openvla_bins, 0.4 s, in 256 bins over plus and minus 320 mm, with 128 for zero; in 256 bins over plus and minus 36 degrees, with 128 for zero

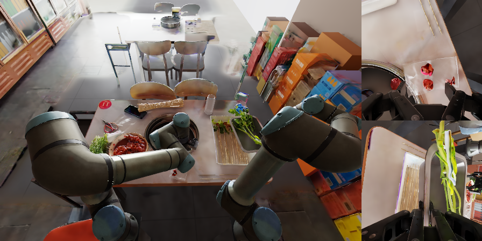R 472 74 987, -68 55 49, -72 -36 -59, 11. L 6 204 985, 1 68 74, -37 69 -63, 78. Camera 1036, 2 -65 -76

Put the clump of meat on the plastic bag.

128 128 128 128 128 128 0 129 122 142 116 164 161 227
